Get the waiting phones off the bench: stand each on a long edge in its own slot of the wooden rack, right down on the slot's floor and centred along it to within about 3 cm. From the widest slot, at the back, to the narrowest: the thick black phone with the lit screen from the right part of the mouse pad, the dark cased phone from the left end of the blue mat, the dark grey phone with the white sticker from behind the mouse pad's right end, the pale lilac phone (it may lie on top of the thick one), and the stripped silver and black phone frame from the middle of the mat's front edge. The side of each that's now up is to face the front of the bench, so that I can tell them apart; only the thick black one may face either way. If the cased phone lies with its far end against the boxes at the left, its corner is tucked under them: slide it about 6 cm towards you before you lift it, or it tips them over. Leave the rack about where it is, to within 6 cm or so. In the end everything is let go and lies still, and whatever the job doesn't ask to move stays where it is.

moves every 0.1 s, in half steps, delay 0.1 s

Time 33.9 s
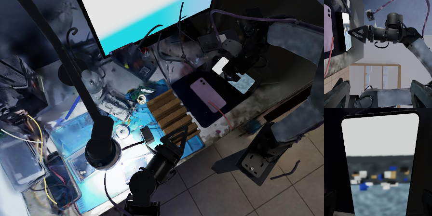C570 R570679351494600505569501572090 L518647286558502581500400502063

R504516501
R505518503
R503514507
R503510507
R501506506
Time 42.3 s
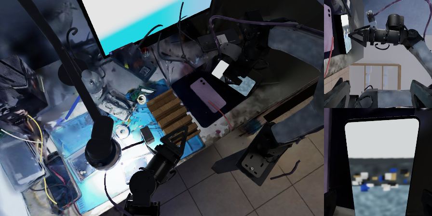C570 R569678348492600505561500579089 L518647286558502581500400503063

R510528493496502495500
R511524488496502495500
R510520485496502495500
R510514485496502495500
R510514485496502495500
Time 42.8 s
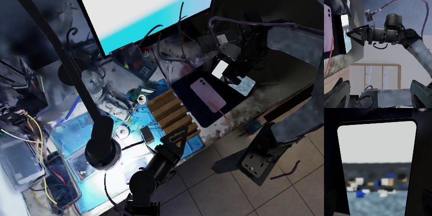C570 R569680349492600506562500579089 L518647286558502581500400503063

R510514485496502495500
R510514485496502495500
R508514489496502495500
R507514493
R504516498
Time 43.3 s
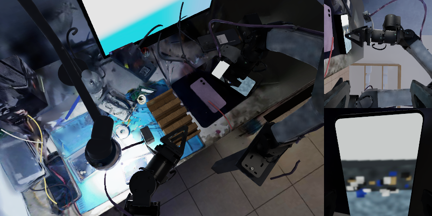C570 R570682348493600505562500579089 L518647286558502581500400503063

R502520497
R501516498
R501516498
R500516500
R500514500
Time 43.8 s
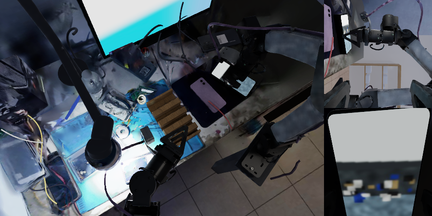C570 R570684348494600505562500578089 L518647286558502581500400503063

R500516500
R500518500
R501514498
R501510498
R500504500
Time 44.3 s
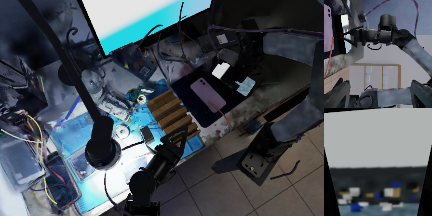C570 R570687348494600505562500578089 L518647286558502581500400503063

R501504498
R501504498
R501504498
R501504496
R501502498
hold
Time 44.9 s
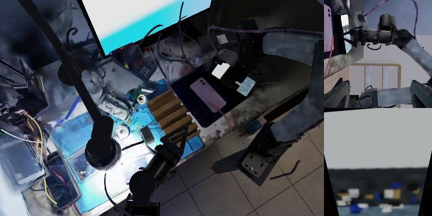C570 R570687348494600505562500578089 L518647286558502581500400503063

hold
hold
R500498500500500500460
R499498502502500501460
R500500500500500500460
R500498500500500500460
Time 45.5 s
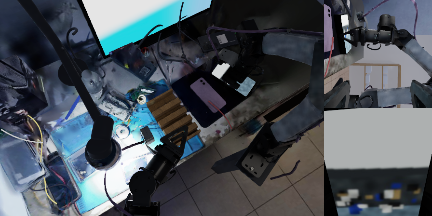C570 R570687348494600505562500578080 L518647286558502581500400503063

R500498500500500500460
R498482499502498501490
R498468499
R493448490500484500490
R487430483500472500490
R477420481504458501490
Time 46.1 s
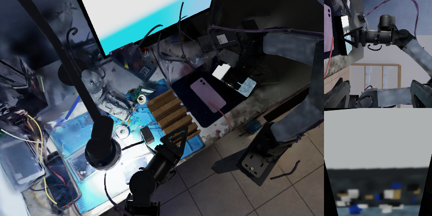C570 R571686346495600502561501579080 L518647286558502581500400503063

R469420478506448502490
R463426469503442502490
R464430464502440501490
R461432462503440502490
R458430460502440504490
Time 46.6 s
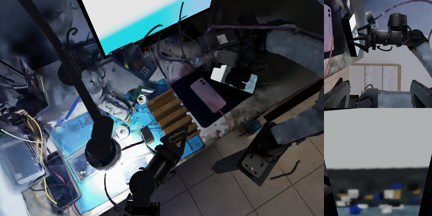C570 R566675341495600501536500593080 L518647286558502581500400503063

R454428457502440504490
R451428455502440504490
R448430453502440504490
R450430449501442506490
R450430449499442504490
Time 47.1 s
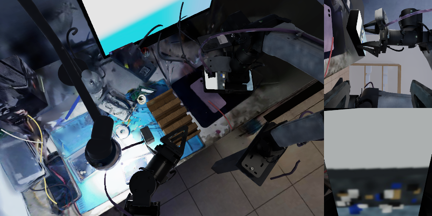C570 R557666334495600500501500600080 L518647286558502581500400503063

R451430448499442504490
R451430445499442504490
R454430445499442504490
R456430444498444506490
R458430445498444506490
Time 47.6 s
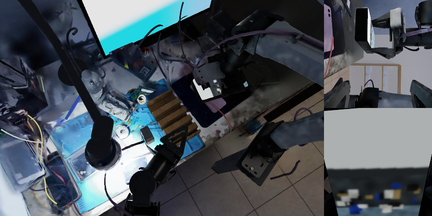C570 R547656325496600498466500594080 L518647286558502581500400503063

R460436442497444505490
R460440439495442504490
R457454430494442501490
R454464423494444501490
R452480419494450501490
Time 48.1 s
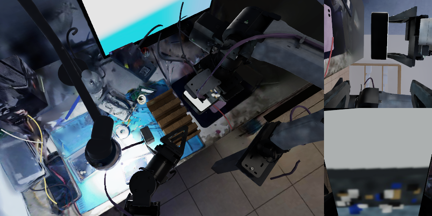C570 R538647316496600498436499577080 L518647286558502581500400503063

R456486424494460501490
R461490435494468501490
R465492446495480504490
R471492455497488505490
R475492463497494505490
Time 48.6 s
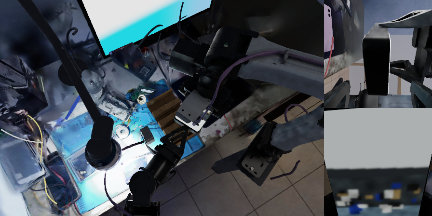C570 R530647304499600496420502560080 L518647286558502581500400503063

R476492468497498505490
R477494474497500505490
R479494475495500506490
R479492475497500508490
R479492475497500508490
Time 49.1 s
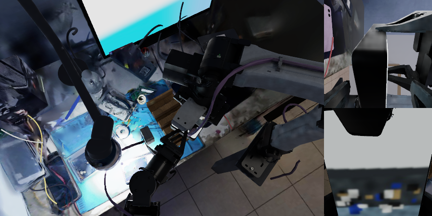C570 R528648300499600496419502558080 L518647286558502581500400503063

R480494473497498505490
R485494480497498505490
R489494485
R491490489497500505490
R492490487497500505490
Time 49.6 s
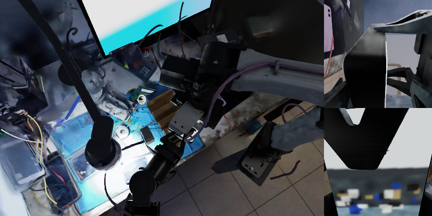C570 R526649298498600496419501558080 L518647286558502581500400503063

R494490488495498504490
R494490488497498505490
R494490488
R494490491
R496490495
